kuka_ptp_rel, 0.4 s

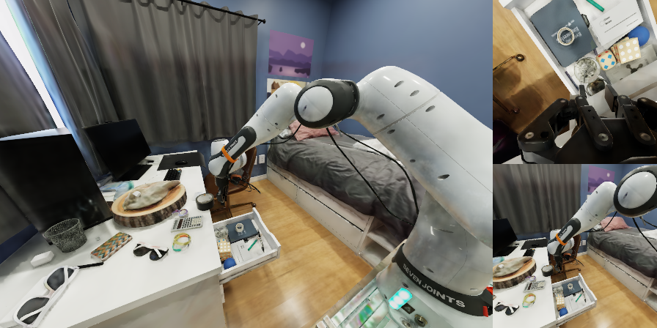R joints 23 48 4 -87 -4 136 -25, 634 316 29, 0 1 -100, -81 59 1, 34. Camera 1 476 523, 83 -40 -39, -44 -90 -1

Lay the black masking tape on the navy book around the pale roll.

PTP_REL {A1 2.69, A2 3.65, A3 1.91, A4 11.75, A5 -1.35, A6 -8.07, A7 -3.71}
